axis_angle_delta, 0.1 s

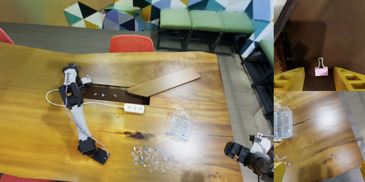R 276 -353 311, 46 1 -89, 0 -100 -1, 94. L 344 673 -10, -1 0 -100, -52 -86 0, 36. Camera -1 6 968, 46 23 -86, 45 -89 0

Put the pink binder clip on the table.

right position: 0.0 0.0 0.0
left position: 0.0 0.0 0.1; gripper: 0.0
